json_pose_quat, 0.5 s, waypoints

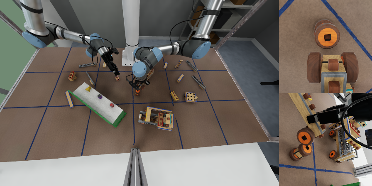R 411 -129 224, 71 48 -52, 64 -13 76, 58. L 449 88 166, -34 18 -92, -67 -73 10, 32. Camera 857 1 809, -41 7 -91, 6 100 5
{"right": {"position": [0.411, -0.129, 0.224], "rotation": [0.122, 0.581, 0.650, 0.475], "gripper": 0.058}, "left": {"position": [0.449, 0.088, 0.166], "rotation": [0.021, -0.911, 0.365, 0.193], "gripper": 0.032}}

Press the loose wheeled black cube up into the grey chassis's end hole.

{"right": {"position": [0.386, -0.146, 0.242], "rotation": [0.149, 0.464, 0.655, 0.577]}, "left": {"position": [0.451, -0.014, 0.208], "rotation": [0.023, -0.904, 0.316, 0.286], "gripper": 0.000}}
